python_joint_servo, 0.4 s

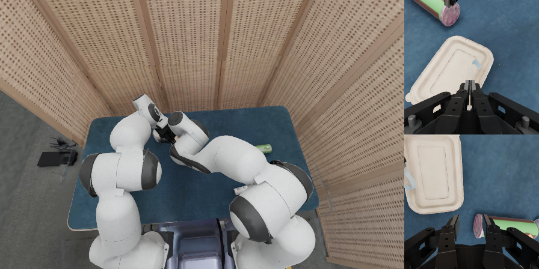R joints 23 13 10 -121 -21 128 -22, 491 15 171, 9 -23 -97, 39 -89 25, 35. L joints -13 29 14 -107 -34 108 102, 537 149 113, -35 -44 -83, -79 62 1, 2. Camera 61 -6 1108, 47 -1 -88, -2 -100 0
right.servo_j([0.407, 0.221, 0.174, -2.112, -0.366, 2.241, -0.380])
right.gripper.move(0.035)
left.servo_j([-0.228, 0.506, 0.244, -1.866, -0.595, 1.877, 1.783])
left.gripper.move(0.002)

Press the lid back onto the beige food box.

right.servo_j([0.351, 0.076, 0.148, -2.267, -0.342, 2.285, -0.488])
right.gripper.move(0.034)
left.servo_j([-0.236, 0.599, 0.204, -1.767, -0.643, 1.891, 1.744])
left.gripper.move(0.000)
